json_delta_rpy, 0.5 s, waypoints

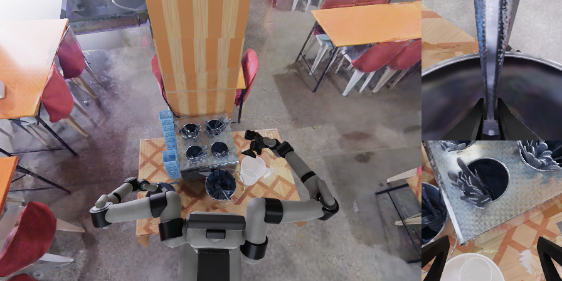R 464 -160 334, 20 69 -70, 97 -23 5, 89. L 168 254 133, -52 -51 -69, -71 70 1, 14. Camera -121 23 1398, 50 0 -87, 4 -100 2

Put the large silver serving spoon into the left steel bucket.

{"right": {"position": {"x": 0.4, "y": -0.2, "z": 0.2}, "rotation": {"roll": 0.0, "pitch": 0.0, "yaw": 0.4}, "grip": 1.00}, "left": {"position": {"x": -0.1, "y": 0.8, "z": -11.1}, "rotation": {"roll": 0.2, "pitch": -0.1, "yaw": 0.2}, "grip": 0.00}}
